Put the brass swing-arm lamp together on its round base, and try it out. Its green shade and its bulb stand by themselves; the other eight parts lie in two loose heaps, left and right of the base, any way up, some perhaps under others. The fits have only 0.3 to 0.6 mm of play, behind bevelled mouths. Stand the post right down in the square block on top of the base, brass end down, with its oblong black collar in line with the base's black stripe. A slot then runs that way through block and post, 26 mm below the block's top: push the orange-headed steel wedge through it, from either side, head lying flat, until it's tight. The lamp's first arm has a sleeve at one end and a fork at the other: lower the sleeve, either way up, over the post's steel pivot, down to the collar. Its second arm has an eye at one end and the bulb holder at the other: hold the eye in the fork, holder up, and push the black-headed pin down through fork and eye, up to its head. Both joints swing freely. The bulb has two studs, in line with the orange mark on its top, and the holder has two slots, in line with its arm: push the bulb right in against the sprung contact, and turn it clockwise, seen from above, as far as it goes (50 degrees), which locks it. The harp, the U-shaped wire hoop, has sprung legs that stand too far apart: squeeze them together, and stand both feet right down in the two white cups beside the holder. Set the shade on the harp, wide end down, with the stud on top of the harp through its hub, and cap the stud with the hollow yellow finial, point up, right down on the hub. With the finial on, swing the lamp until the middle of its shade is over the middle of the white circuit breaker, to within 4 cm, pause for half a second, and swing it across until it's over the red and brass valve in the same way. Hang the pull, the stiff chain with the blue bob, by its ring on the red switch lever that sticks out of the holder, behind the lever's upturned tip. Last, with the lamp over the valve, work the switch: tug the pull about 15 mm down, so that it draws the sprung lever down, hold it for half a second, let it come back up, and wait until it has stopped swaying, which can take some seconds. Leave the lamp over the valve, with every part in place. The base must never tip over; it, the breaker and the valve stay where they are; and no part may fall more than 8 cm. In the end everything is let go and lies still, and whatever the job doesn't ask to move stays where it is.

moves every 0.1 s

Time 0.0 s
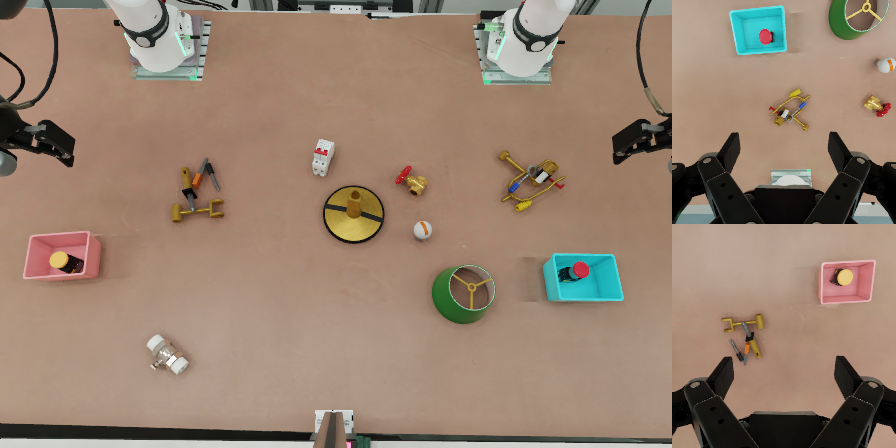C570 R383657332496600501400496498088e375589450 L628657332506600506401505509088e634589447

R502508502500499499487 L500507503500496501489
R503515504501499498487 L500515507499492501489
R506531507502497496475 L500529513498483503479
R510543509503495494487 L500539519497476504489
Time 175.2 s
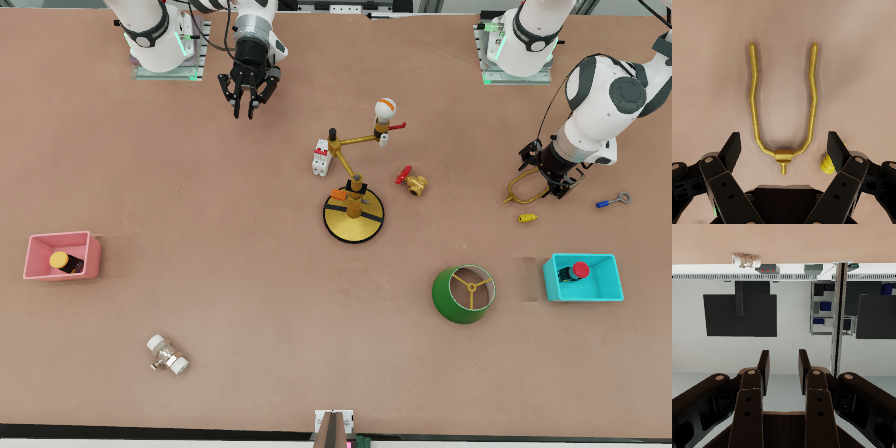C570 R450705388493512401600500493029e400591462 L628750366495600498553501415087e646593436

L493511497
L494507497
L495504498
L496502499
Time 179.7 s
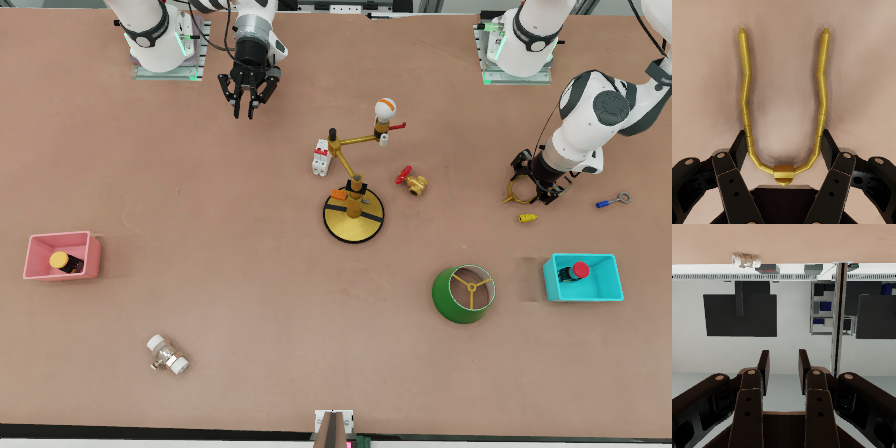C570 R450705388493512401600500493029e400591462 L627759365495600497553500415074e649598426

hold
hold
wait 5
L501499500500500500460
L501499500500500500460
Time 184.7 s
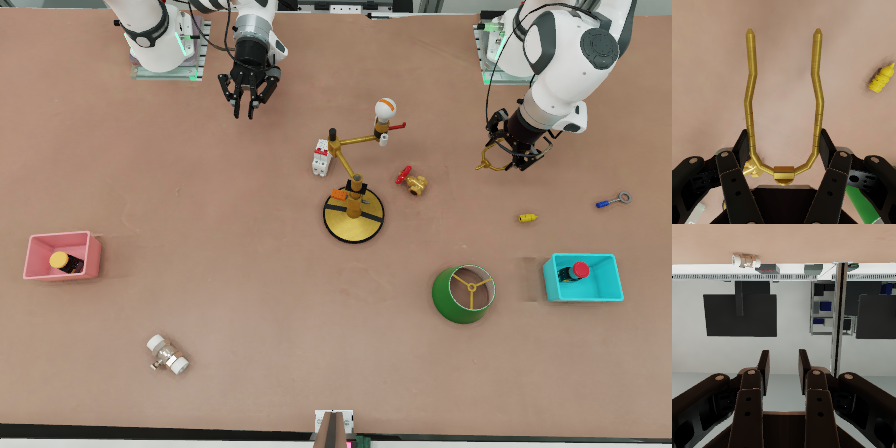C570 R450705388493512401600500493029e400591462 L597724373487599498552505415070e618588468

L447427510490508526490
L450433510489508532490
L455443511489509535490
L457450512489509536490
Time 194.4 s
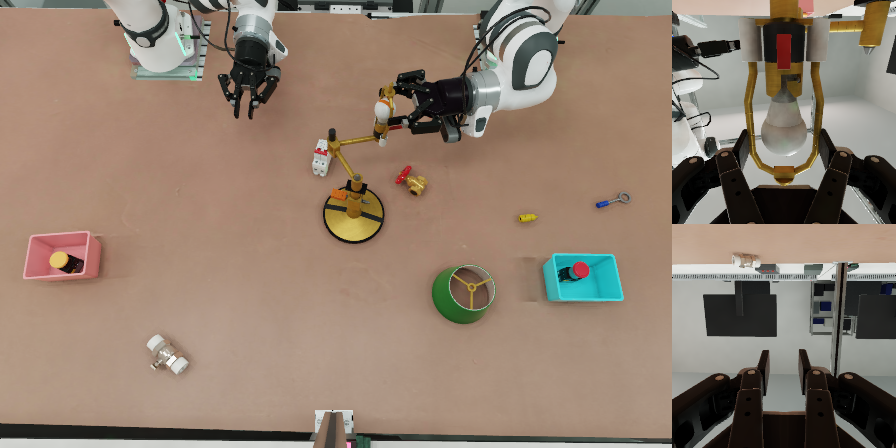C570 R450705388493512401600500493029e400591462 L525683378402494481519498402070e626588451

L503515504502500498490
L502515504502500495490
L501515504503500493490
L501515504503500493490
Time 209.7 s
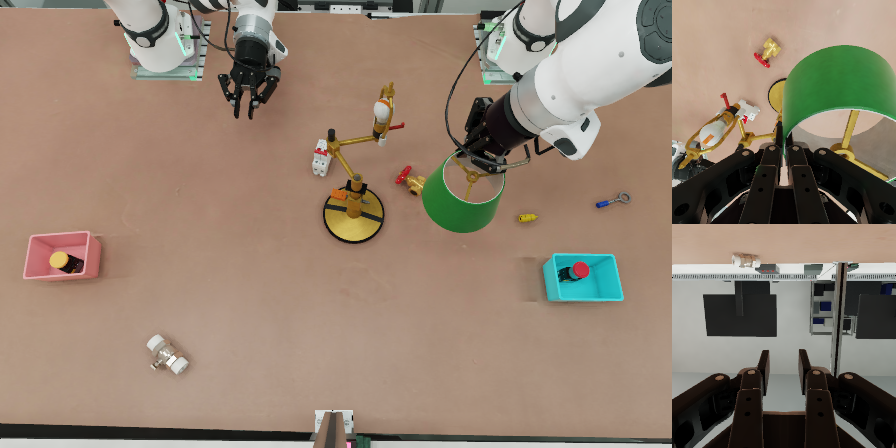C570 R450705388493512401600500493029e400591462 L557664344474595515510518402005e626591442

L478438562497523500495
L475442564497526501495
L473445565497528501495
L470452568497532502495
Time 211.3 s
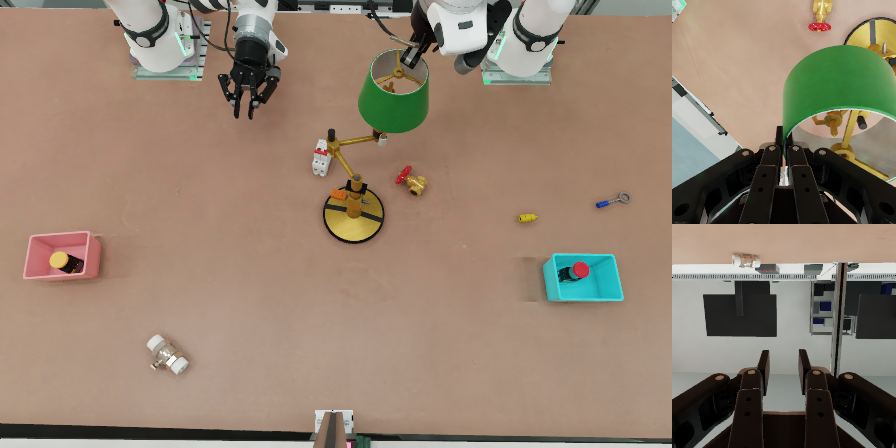C570 R450705388493512401600500493029e400591462 L538662390489596527447517417005e625587460

L492518506500503505495
L492513506500503505495
L492508506500503505495
L492504506500503505495
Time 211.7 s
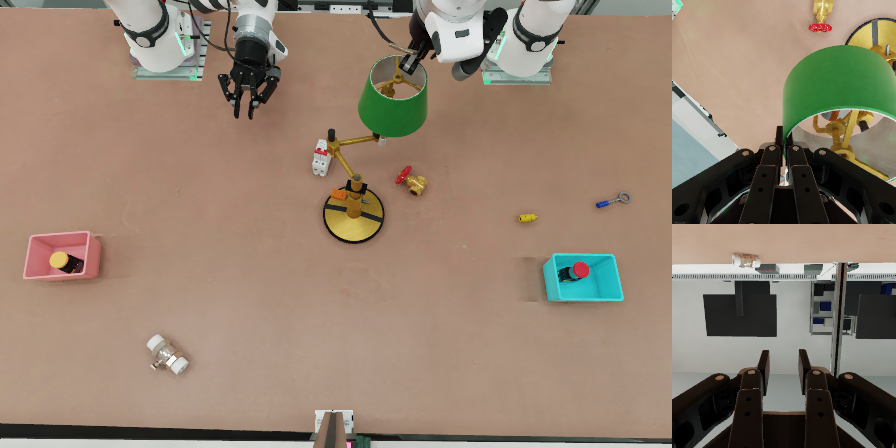C570 R450705388493512401600500493029e400591462 L538665390490596527446517417005e625587460

L492502505500503505495
L493501506500502505495
L496500505500501503495
L499499503
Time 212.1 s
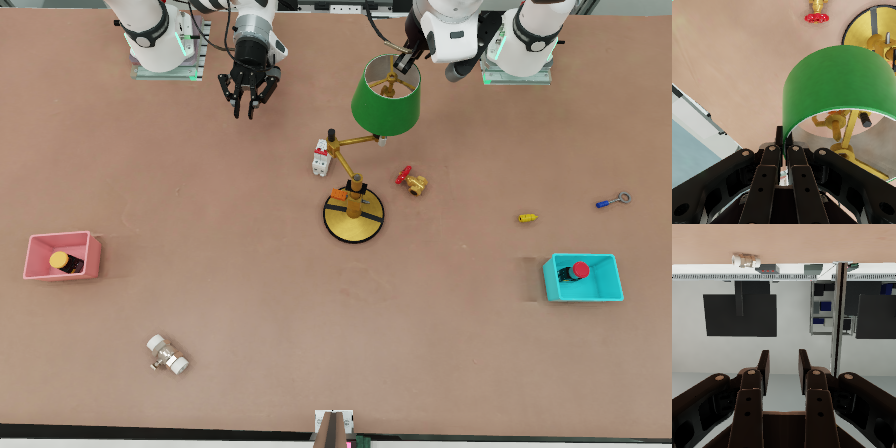C570 R450705388493512401600500493029e400591462 L535666391487595527444515419005e625587461

L502498502
L502498500
L502499499
hold
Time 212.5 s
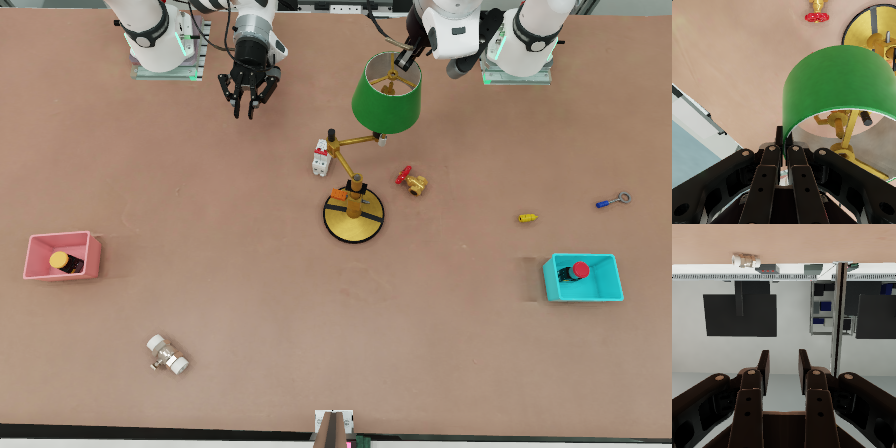C570 R450705388493512401600500493029e400591462 L536665391486595526444514418005e625587462

hold
hold
hold
hold
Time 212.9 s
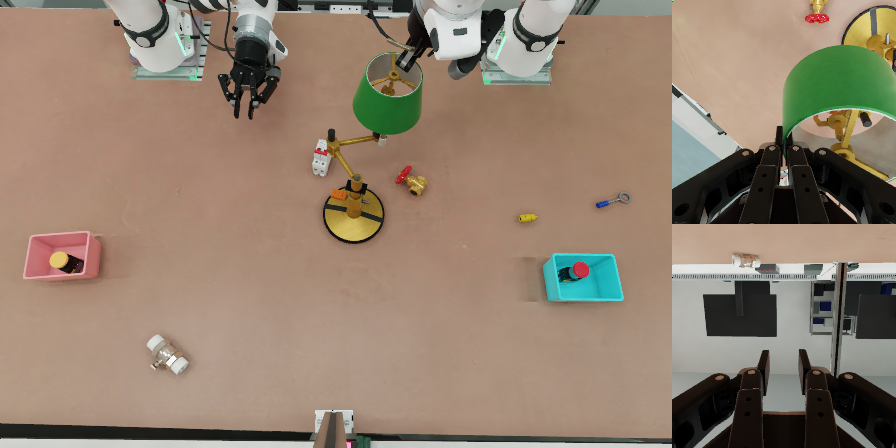C570 R450705388493512401600500493029e400591462 L536665391486595526444514418005e625587462

hold
L499502499
L499504499501500501495
L499506498
L499507498502500501495
L499506498
L499504498
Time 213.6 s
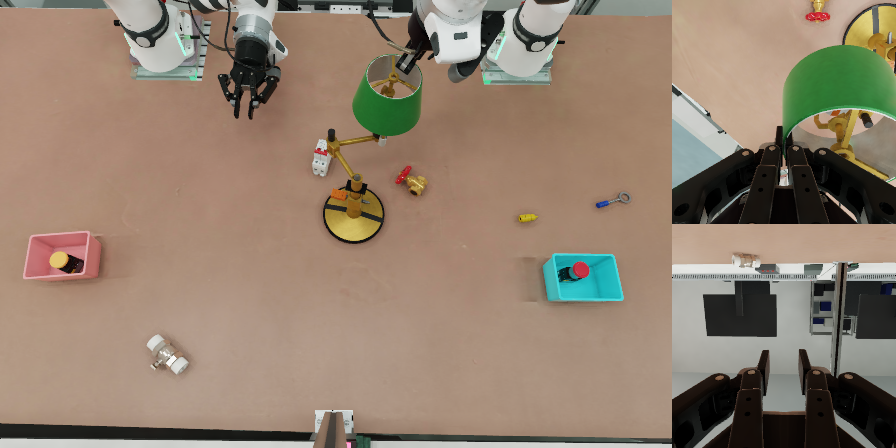C570 R450705388493512401600500493029e400591462 L536667391485595527444515418005e625587462

L498503498
L498502498
L498502498
L498501498
L498500499
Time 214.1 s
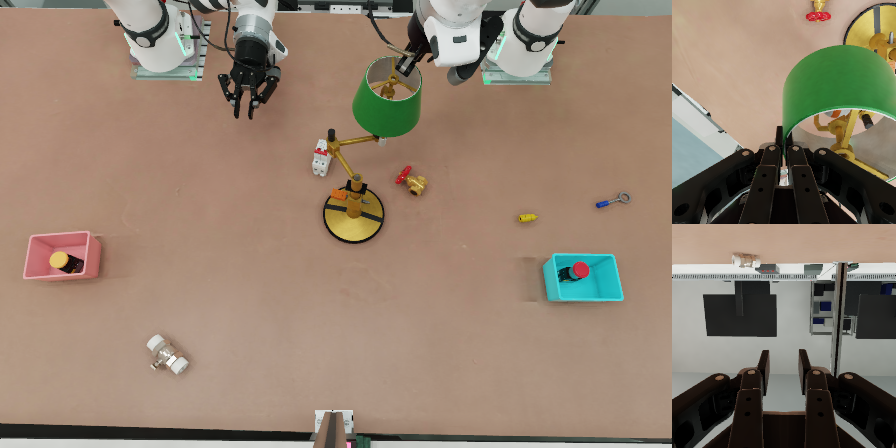C570 R450705388493512401600500493029e400591462 L536668391485595528444515419005e625587461

L498499499
L499499499
L499501499
L499502499
L499504499
L499506500
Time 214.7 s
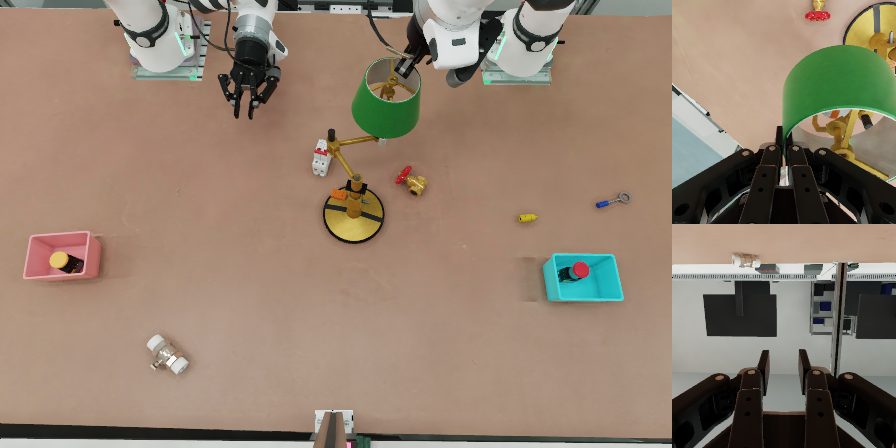C570 R450705388493512401600500493029e400591462 L536668391485595528444515419005e625587460

L499506500
L500508501
L500510501
L500511502
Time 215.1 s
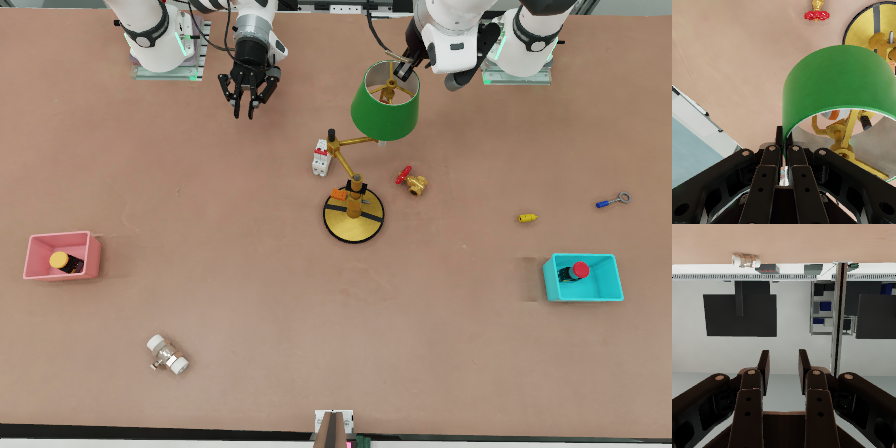C570 R450705388493512401600500493029e400591462 L535670390485595528444515419005e625587459

L500512502
L501513503
L501513503
L501512504
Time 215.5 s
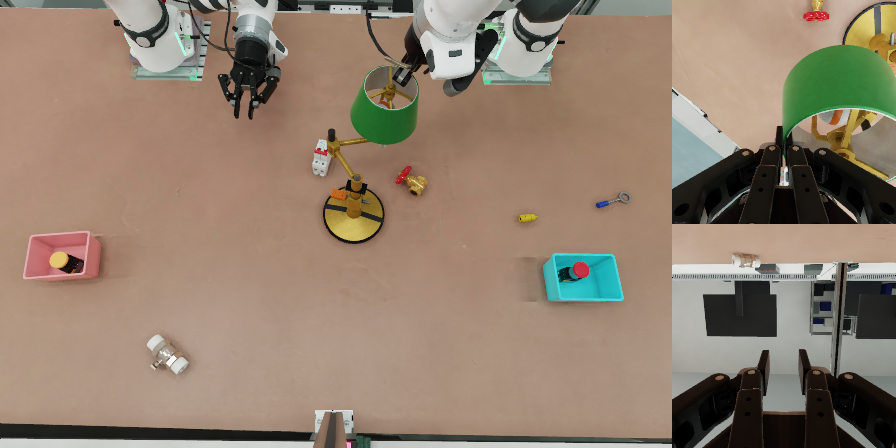C570 R450705388493512401600500493029e400591462 L535672389485595529444516419005e624587459

L500511504
L500510505
L501510505500501499495
L501508505
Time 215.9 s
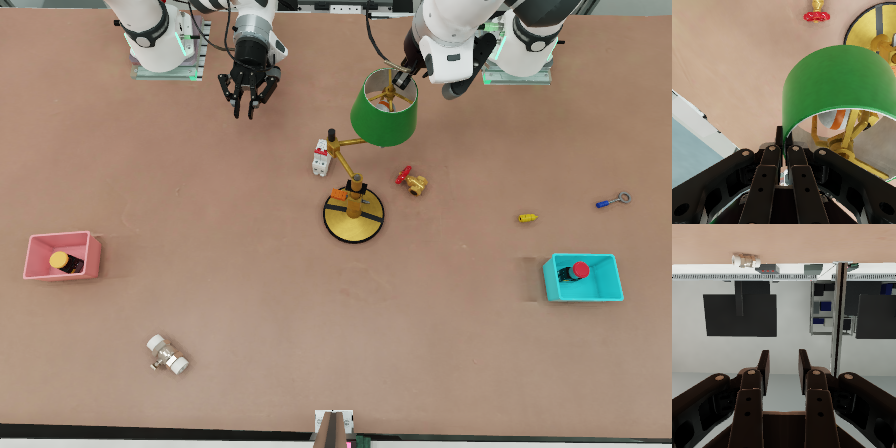C570 R450705388493512401600500493029e400591462 L535674389485595529444516419005e624587458

L501506505
L501505504
L501504504
L501504504
L501504504
L501503504
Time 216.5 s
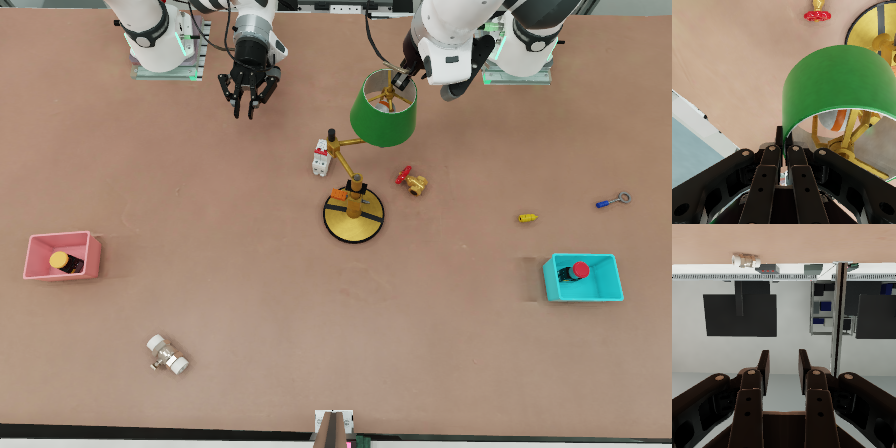C570 R450705388493512401600500493029e400591462 L535675390485594529443516419005e624587458

L501503504
L502503503
L503503502
L504503502
L504503502
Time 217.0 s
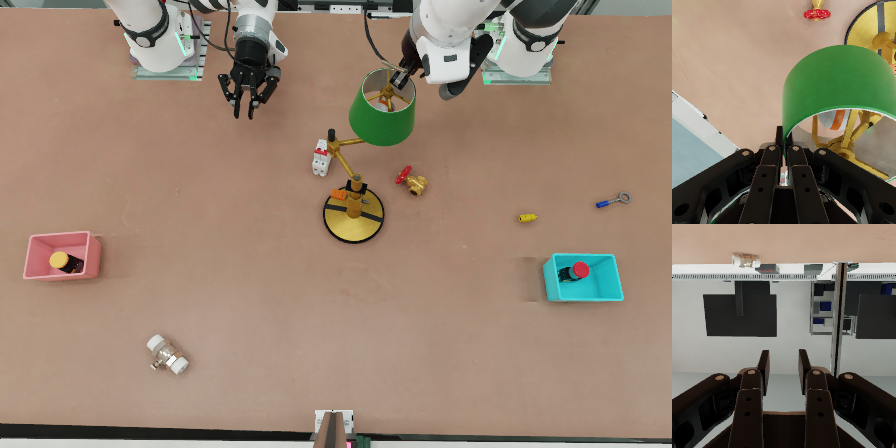C570 R450705388493512401600500493029e400591462 L535675390485595529443516419005e624587458

L504502502
L503502501
L502502501
L502502500
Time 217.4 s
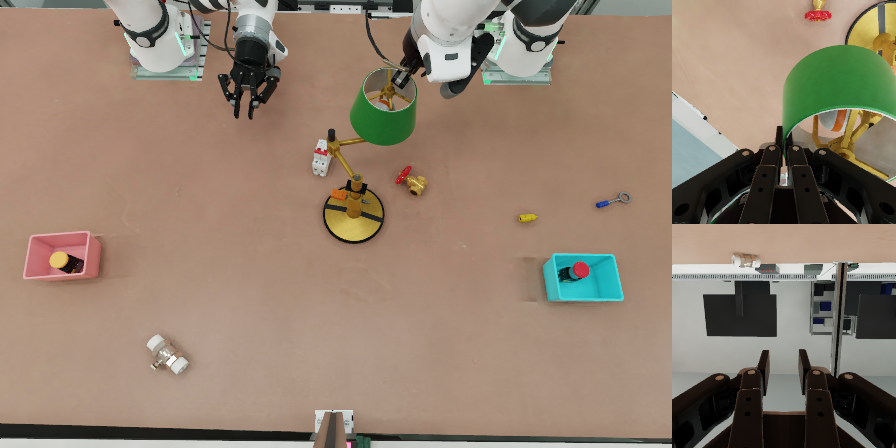C570 R450705388493512401600500493029e400591462 L535675391485595529443516419005e624587459

L501502500
L501502500
L501502500500500499515
L501502500500500499515
L501502500500500499515
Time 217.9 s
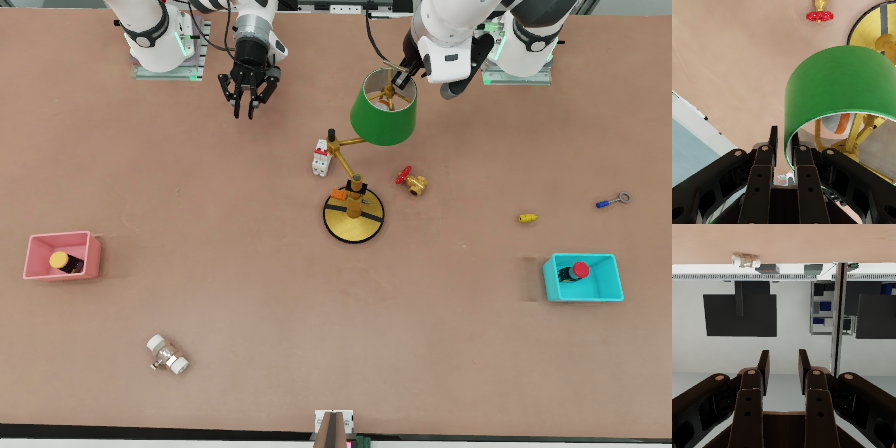C570 R450705388493512401600500493029e400591462 L536676391486595529443516419018e624587459

L500499498
L498495496
L497494496
L498494496
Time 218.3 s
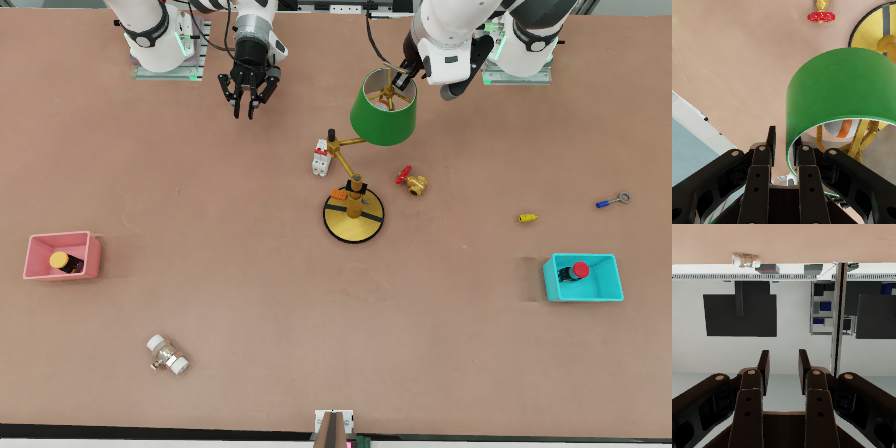C570 R450705388493512401600500493029e400591462 L536677391486595529444516419020e624587459

L498495497
L499496498
L500498499
hold
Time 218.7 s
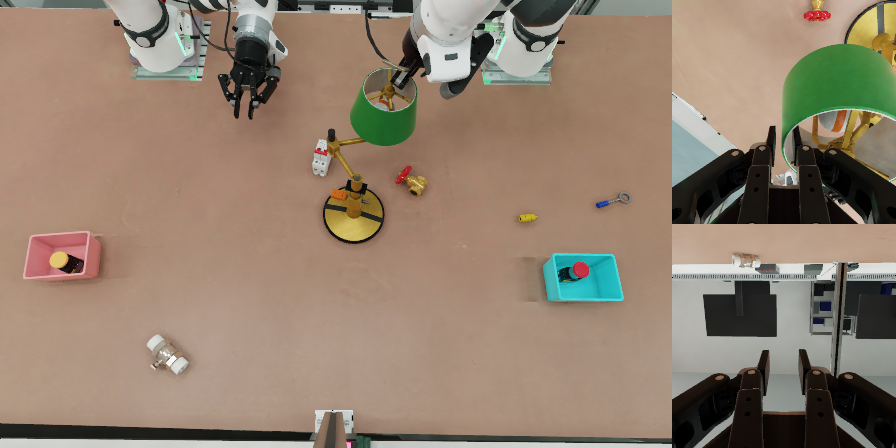C570 R450705388493512401600500493029e400591462 L535676391485595528443515419020e624587459

L503493498
L504486496
L509475491501498499500
L515466485500497499500
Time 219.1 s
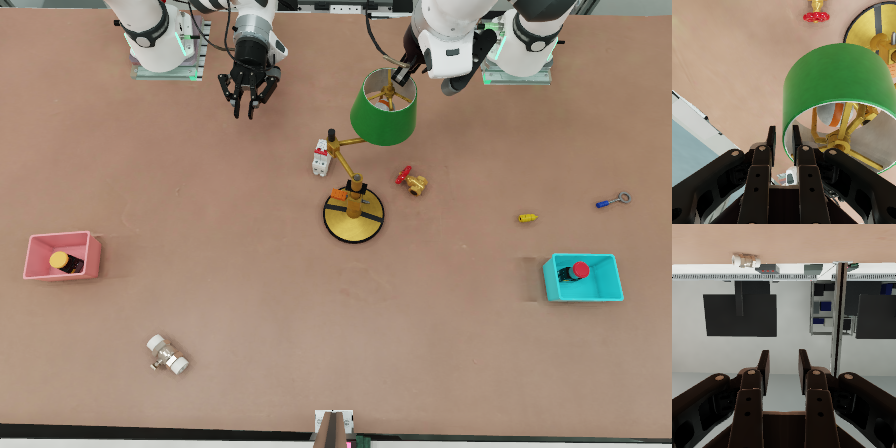C570 R450705388493512401600500493029e400591462 L536672390486595528443515419020e625587459

L538470474499492499500
L558477465498488499500
L576492462497485499509
L585504464496484499509
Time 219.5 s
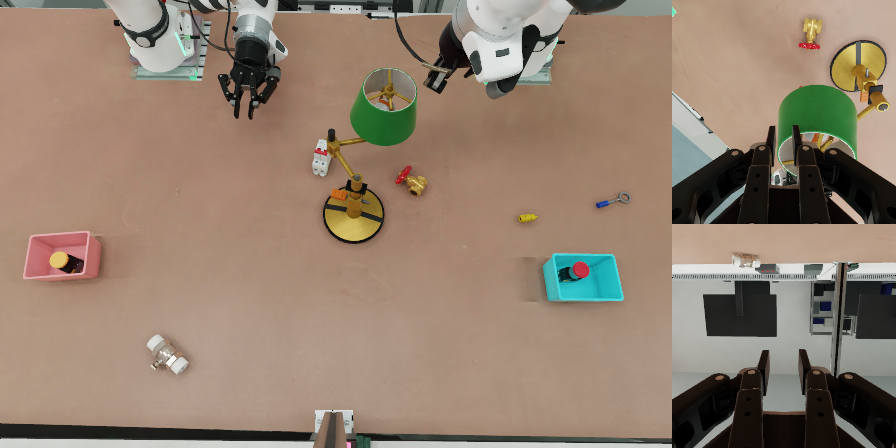C570 R450705388493512401600500493029e400591462 L550665378484596524453514413024e628586461

L586517470496484500512
L584526474496485501500
L582533475495486501508
L580538476495486501505
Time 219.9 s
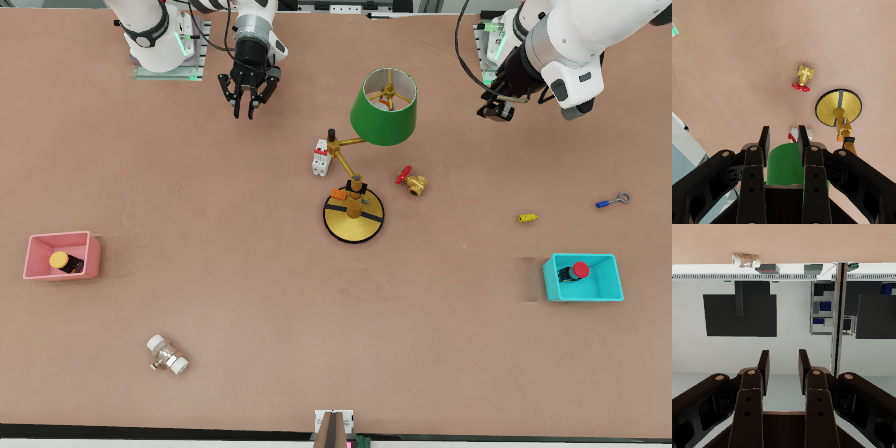C570 R450705388493512401600500493029e400591462 L575671367481596518469512406034e632586465

L577543477495486501508
L575547478495486501500
L572551479495486501500
L570554480495486501500
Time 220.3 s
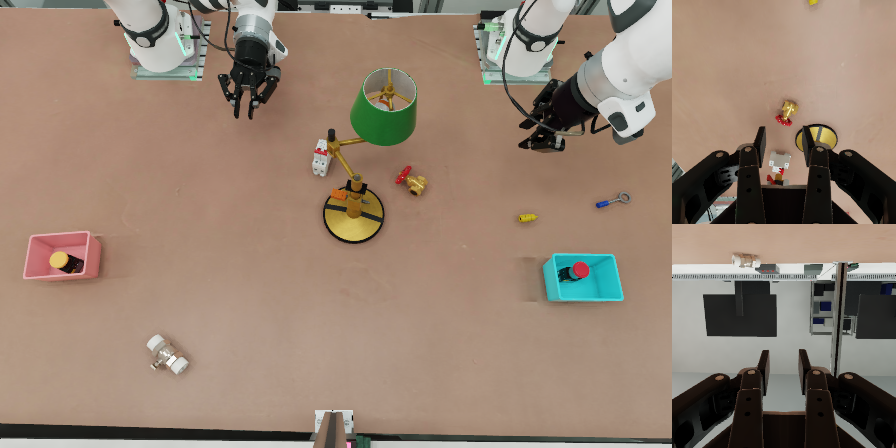C570 R450705388493512401600500493029e400591462 L597684359478597510485507401040e634586465

L566560480496487502500
L562565480496487502500
L555572480497488503500
L549577480498488503500
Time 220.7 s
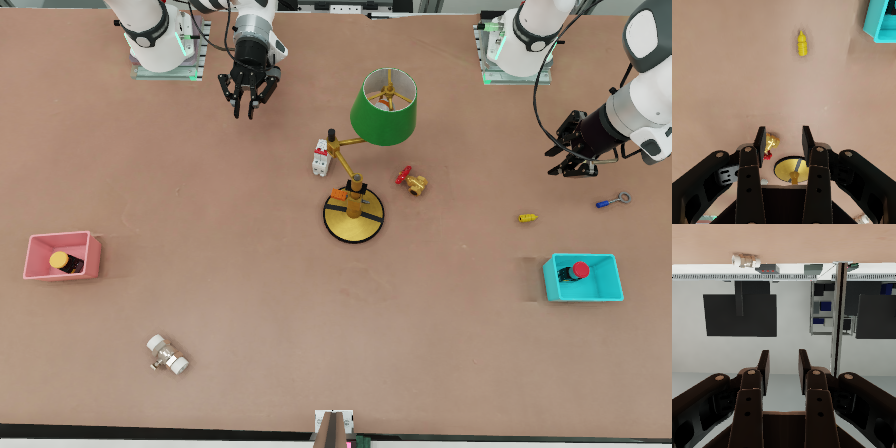C570 R450705388493512401600500493029e400591462 L616701353478597503498502400040e636586460

L540581481498489504500
L534584482499490505500
L525581485499491505500
L520577488499493504500
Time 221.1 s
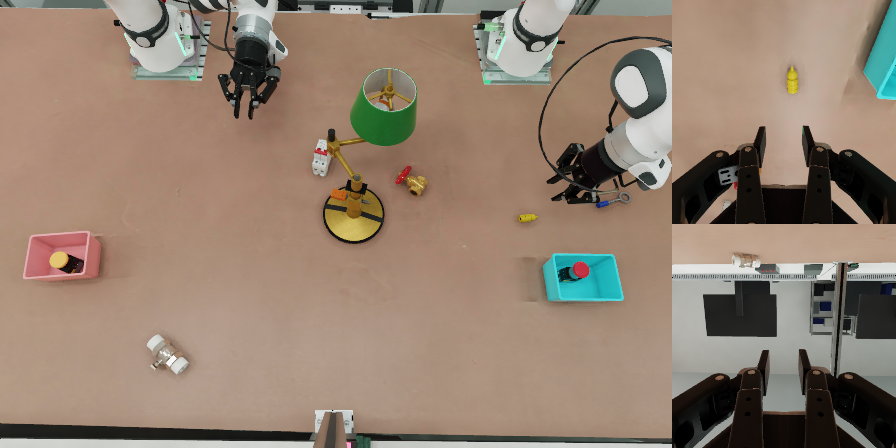C570 R450705388493512401600500493029e400591462 L627724348476597499507501400040e636589444

L513566491499494503500
L509556493499495503500
L504544494499497503500
L500537494499497503500
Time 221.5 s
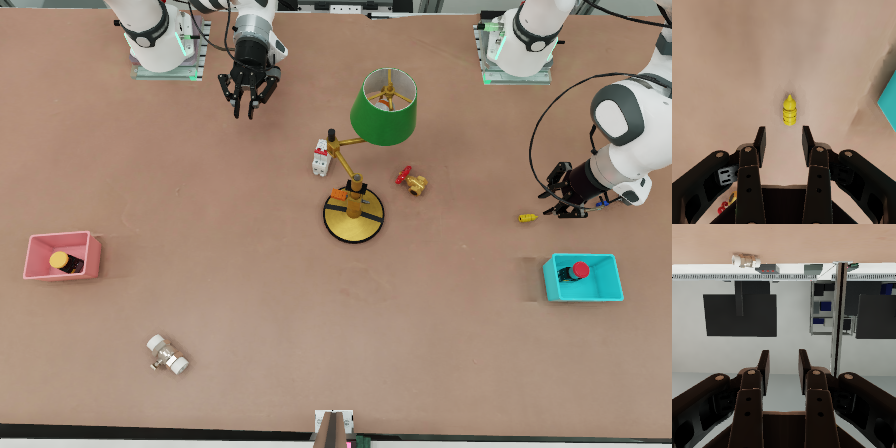C570 R450705388493512401600500493029e400591462 L629741347475597499510502401040e636595432

L497530494499498503500
L496526495498498503500
L497522496498498503500
L498519497499498502500
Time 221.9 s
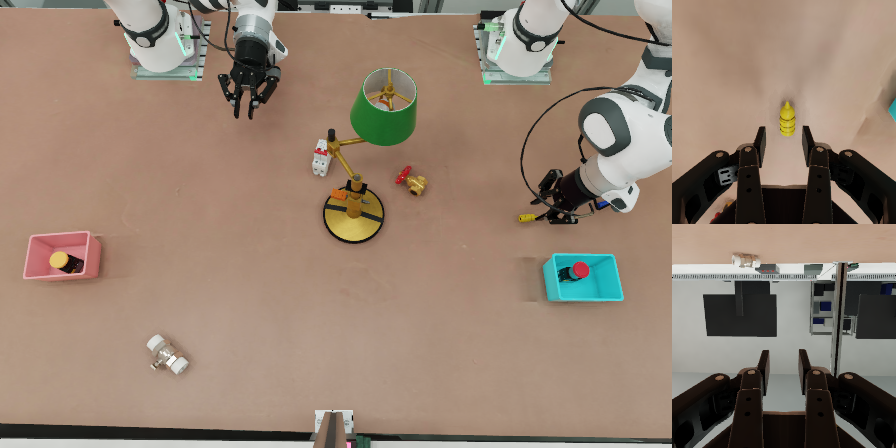C570 R450705388493512401600500493029e400591462 L627748346475597499511501401040e636598426

L500514498
L501509498499498502500
L502506498499498502500
L502504499498498502500
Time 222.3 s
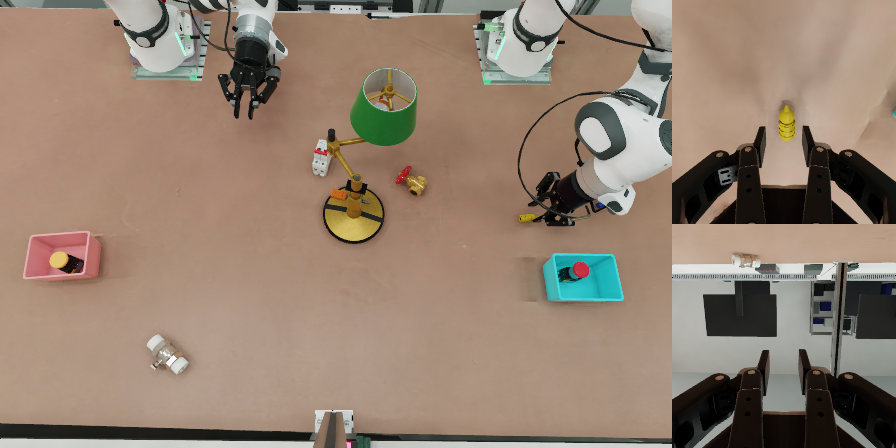C570 R450705388493512401600500493029e400591462 L627750345475597499510502401040e636599424

L502504499498498502500
L502504500499498502500
L502505501
L502504502
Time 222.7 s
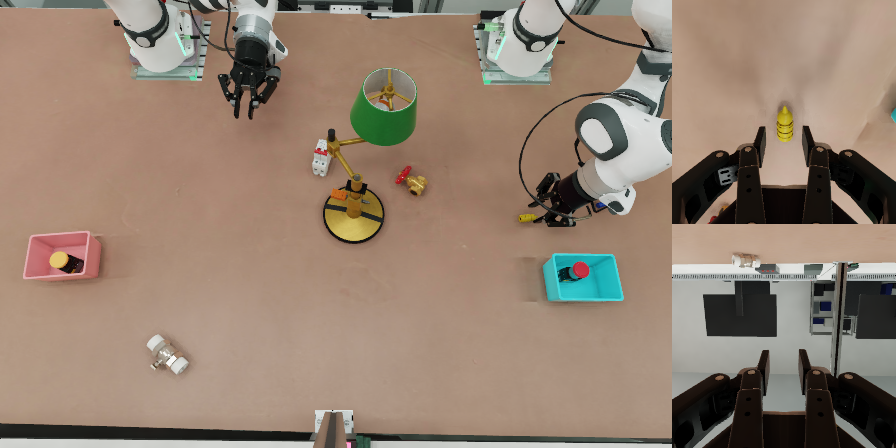C570 R450705388493512401600500493029e400591462 L627750345474596498512501401040e636599424

L501502501
hold
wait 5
L499503500
L498507499
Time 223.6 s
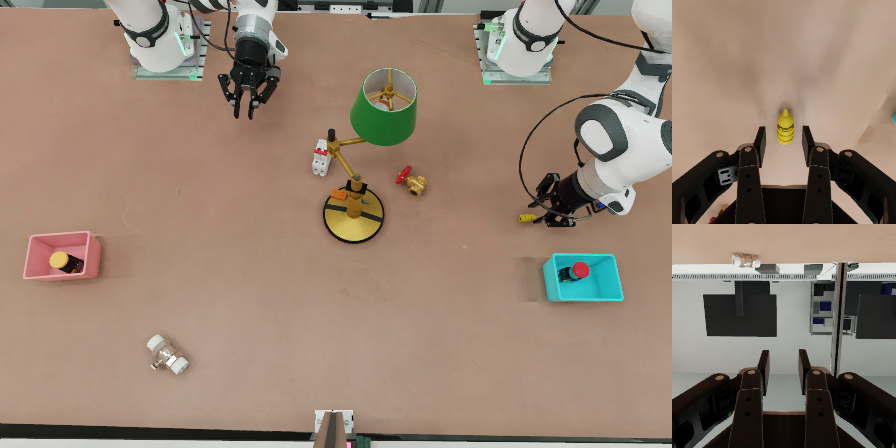C570 R450705388493512401600500493029e400591462 L627751345473596497512501401040e636599423

L497511499
L497514499
L497515499
L498514499
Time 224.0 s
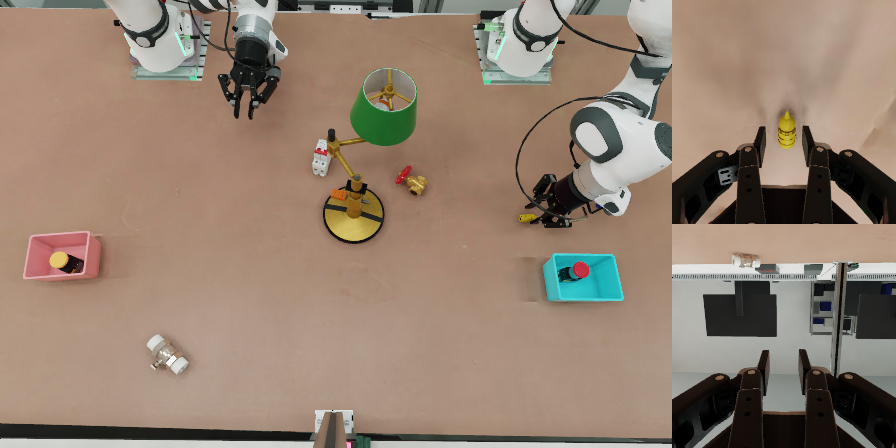C570 R450705388493512401600500493029e400591462 L627754346473596497512501401040e636601422

L498512498
L498510497
L499507496
L499505496
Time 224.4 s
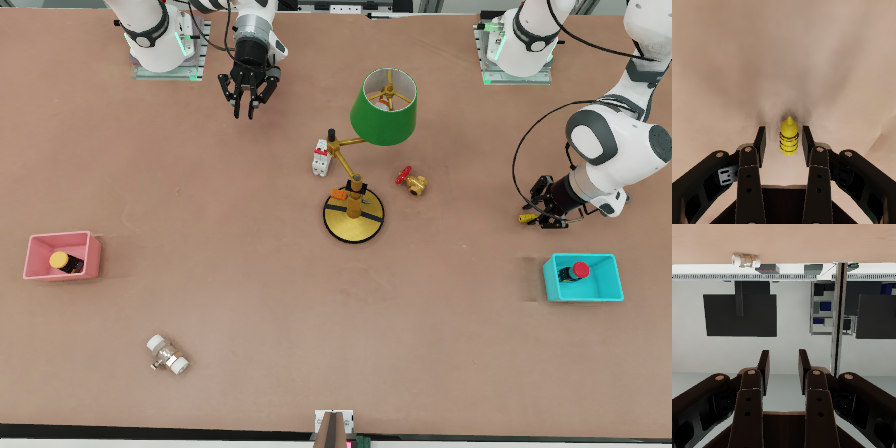C570 R450705388493512401600500493029e400591462 L626756346474596498512501401040e636602420

L500504496
L500503496
L500503497
L500503497
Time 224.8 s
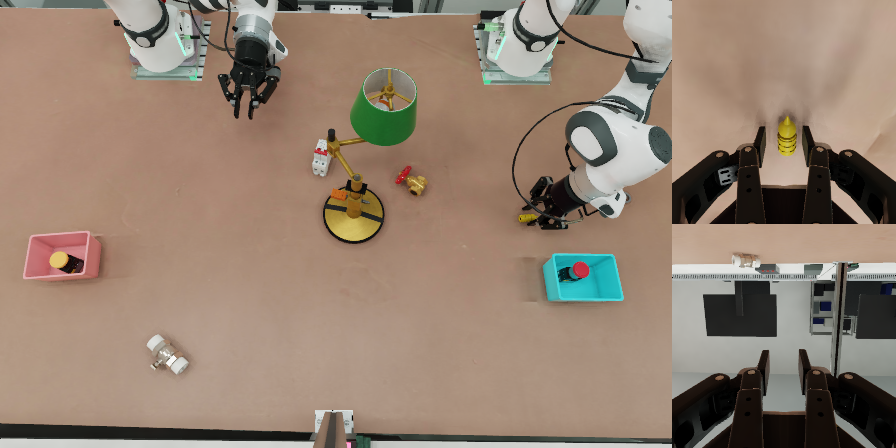C570 R450705388493512401600500493029e400591462 L626756345473596497512501401040e636602420

L500502498
hold
hold
hold
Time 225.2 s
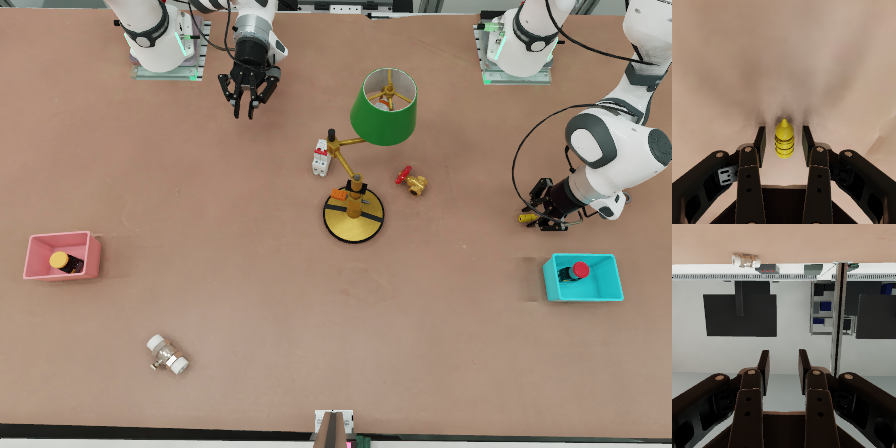C570 R450705388493512401600500493029e400591462 L626757345473596498512501401040e636603419

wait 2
L500498501
L500498501
L500498501
L500498501499500500460
L500498501499500500460
L500498501500500500461
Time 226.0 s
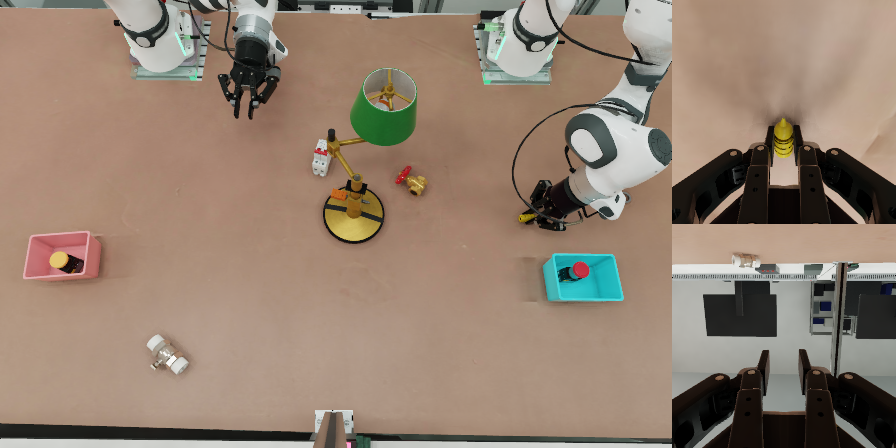C570 R450705388493512401600500493029e400591462 L626757344473596497512500401021e636603419

L500498502500500500478
L501498502500500500480
L501498502500500500480
L500498502500500500480
L500498502
L500498502
L500498502
L500498502
L500495502
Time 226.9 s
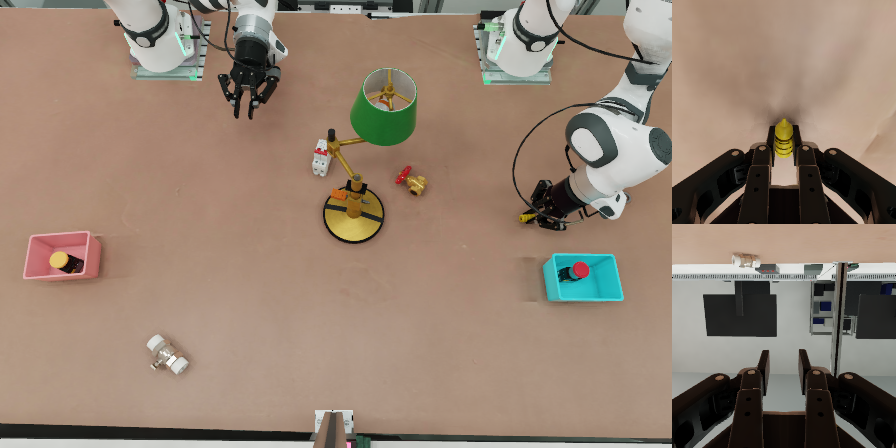C570 R450705388493512401600500493029e400591462 L626756345473596497512500401019e636602420

L500491502
L500485501
L500480501
L500477502
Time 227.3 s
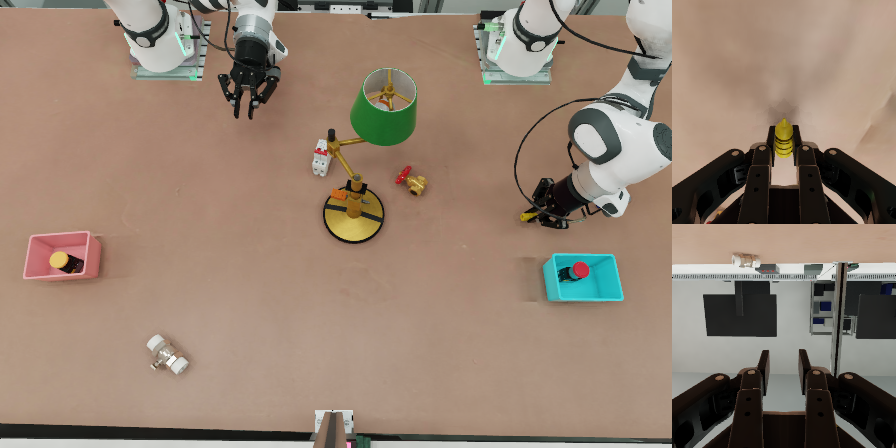C570 R450705388493512401600500493029e400591462 L626752344472596496512499401019e636600422

L501477503
L503484504
L504491505503499498490
L504497505503500498490
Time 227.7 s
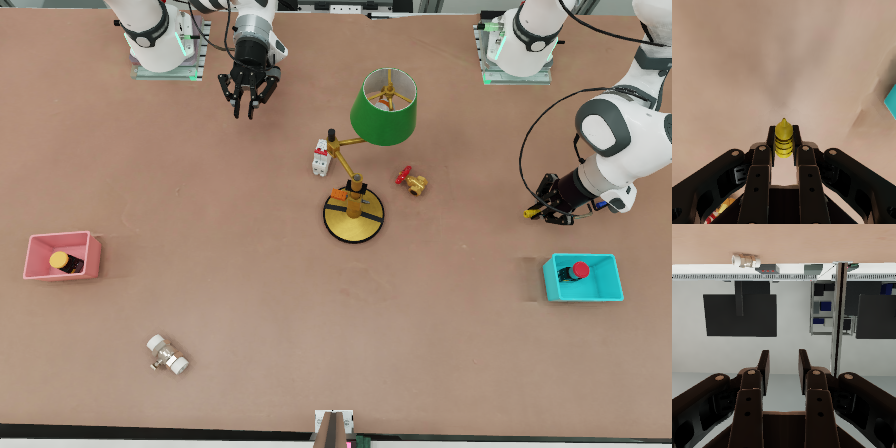C570 R450705388493512401600500493029e400591462 L625747344471596495512498401019e636598426

L504501504503500498490
L504502503503500498490
L504502502503500498490
L503502501502500498490
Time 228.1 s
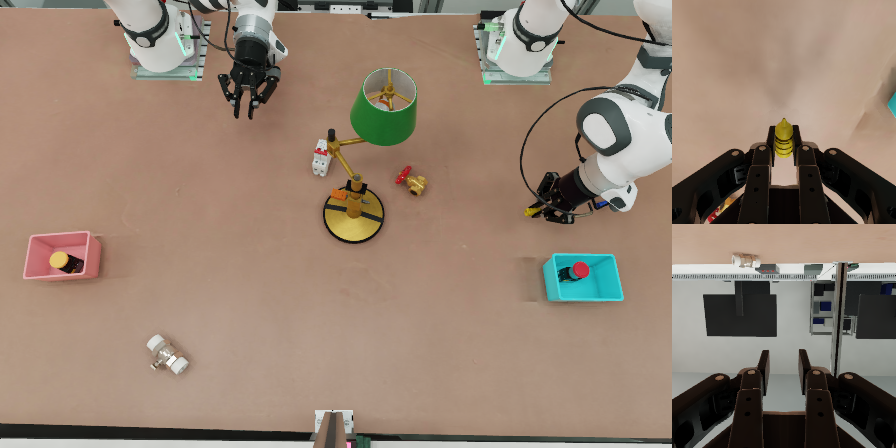C570 R450705388493512401600500493029e400591462 L626747345472596496512500401019e636597426

hold
L499501498
L498501498
L498501498
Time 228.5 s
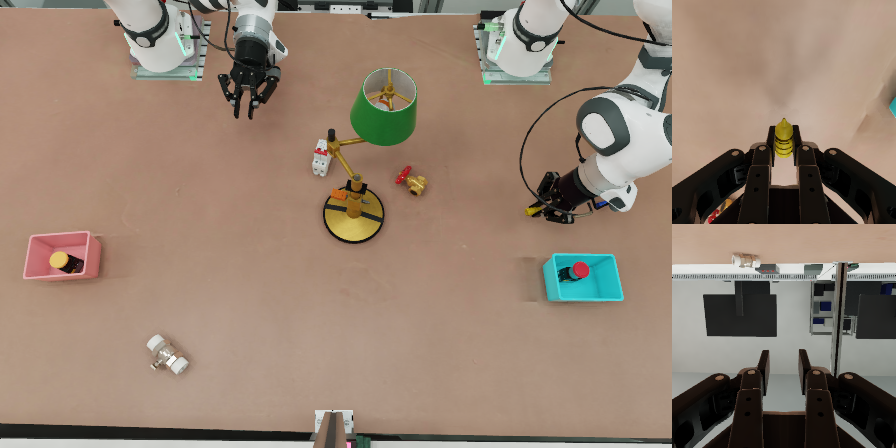C570 R450705388493512401600500493029e400591462 L626747346473596497512500401019e636597426

L500501497
L501501497
L501501497
L500501498
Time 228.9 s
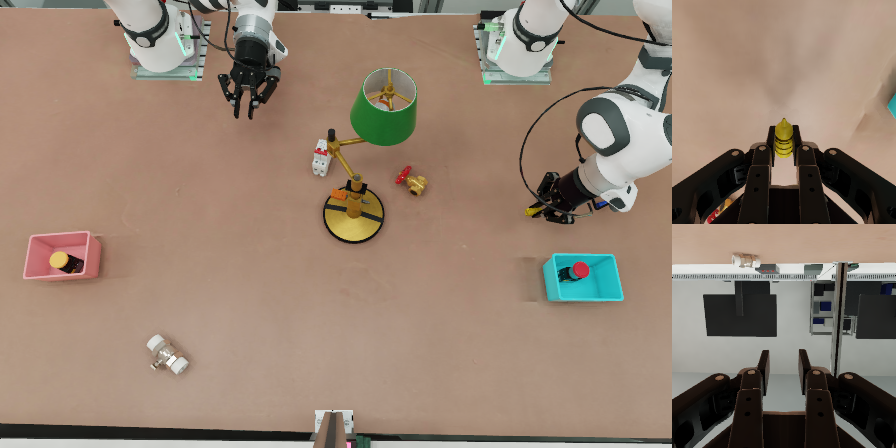C570 R450705388493512401600500493029e400591462 L626747345473596497512500401019e636598426

hold
hold
hold
hold
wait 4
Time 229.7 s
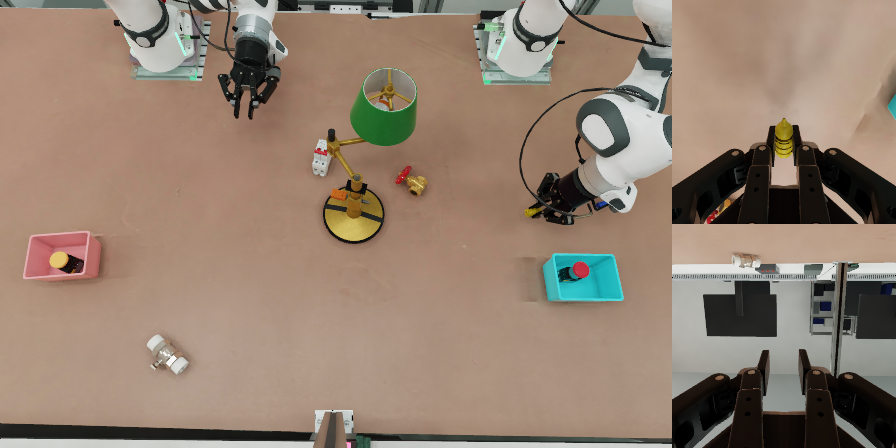C570 R450705388493512401600500493029e400591462 L626747345473596497512500401019e636598426

hold
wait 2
L496489502499501499490
L492478503497502498490
L485461506495503497490
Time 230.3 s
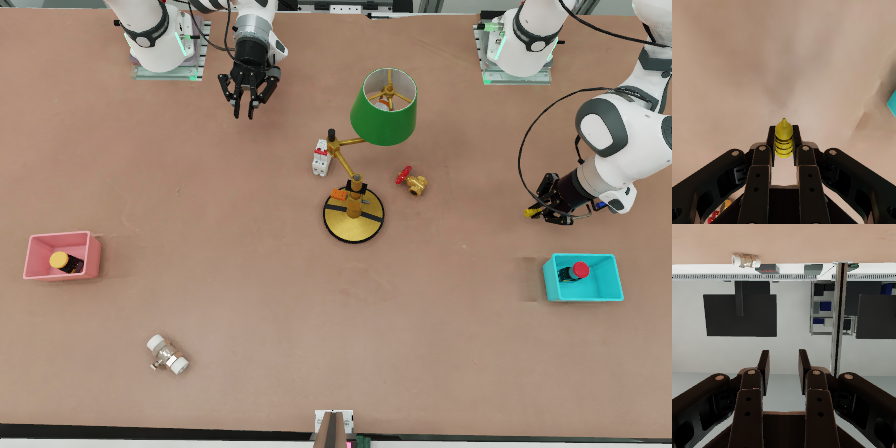C570 R450705388493512401600500493029e400591462 L625746344474597497510499401019e635597428

L480445509492504496490
L473428516488506493490
L469417522485507491490
L465411527482509489490
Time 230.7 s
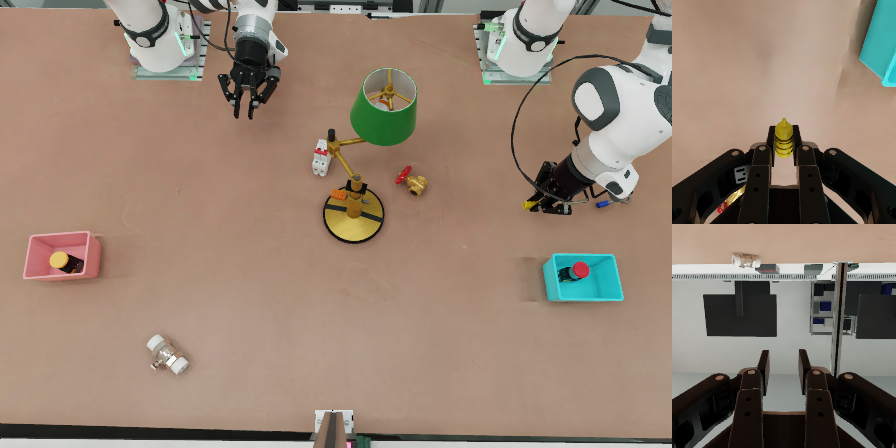C570 R450705388493512401600500493029e400591462 L615726344482598488501488401019e633590445

L463410530480510487490
L462413531478512484490
L462416530477513482490
L460420529476515479490
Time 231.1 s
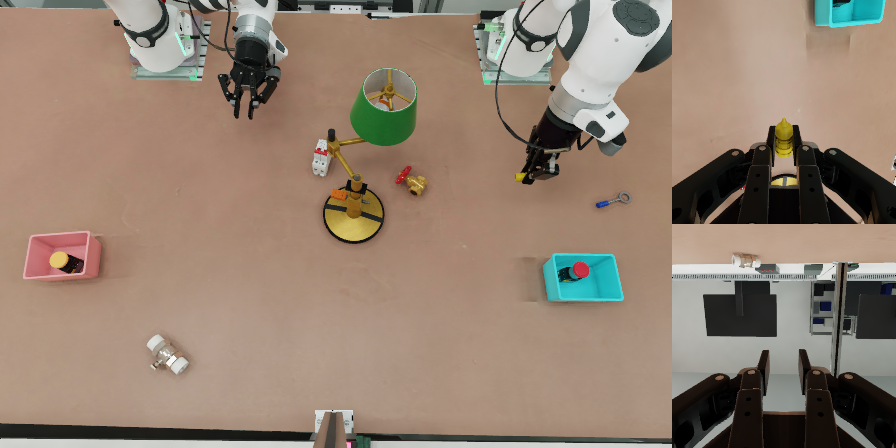C570 R450705388493512401600500493029e400591462 L602703349494596471485471406019e632586469

L461423528476516477490
L464429527477515473490
L467433525478515470490
L469438522479514468490
